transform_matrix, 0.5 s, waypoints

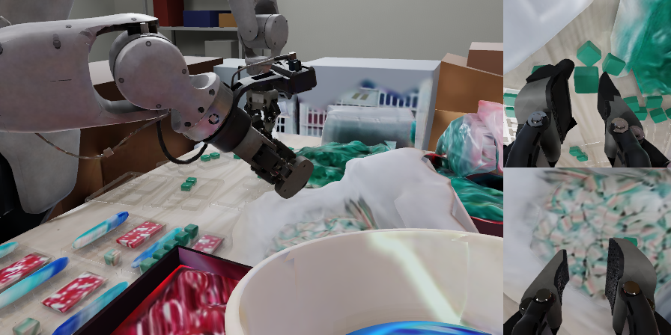R 523 -72 140, 59 49 -64, 61 -79 -4, 30. L 348 381 64, 0 0 -100, 95 -31 0, 17. Camera 627 -610 352, -28 90 -34, 96 30 -1
right matrix: 0.526 0.609 0.594 0.523 0.361 -0.792 0.492 -0.072 0.770 -0.045 -0.636 0.140; gripper: 0.030
left matrix: 0.307 0.952 -0.002 0.348 0.952 -0.307 0.004 0.381 0.003 -0.003 -1.000 0.064; gripper: 0.017

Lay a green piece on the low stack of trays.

right matrix: 0.388 0.701 0.598 0.482 0.310 -0.710 0.632 -0.054 0.868 -0.060 -0.493 0.180; gripper: 0.031
left matrix: 0.421 0.907 -0.004 0.335 0.907 -0.421 0.001 0.432 -0.001 -0.004 -1.000 0.072; gripper: 0.000
